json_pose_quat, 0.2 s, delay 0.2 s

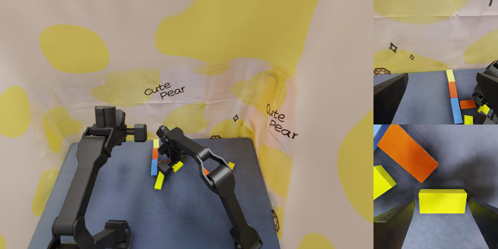R 331 49 23, 0 0 -100, 75 -66 0, 67. L 344 231 288, 76 0 -65, 1 -100 0, 86. Camera -98 -28 877, 63 4 -78, 5 -100 -1
{"right": {"position": [0.331, 0.049, 0.023], "rotation": [0.000, -0.910, -0.414, -0.003], "gripper": 0.067}, "left": {"position": [0.344, 0.231, 0.288], "rotation": [0.001, -0.909, -0.005, -0.417], "gripper": 0.086}}

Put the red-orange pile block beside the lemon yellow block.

{"right": {"position": [0.316, -0.013, 0.060], "rotation": [-0.002, -0.917, -0.398, -0.004], "gripper": 0.045}, "left": {"position": [0.344, 0.231, 0.289]}}
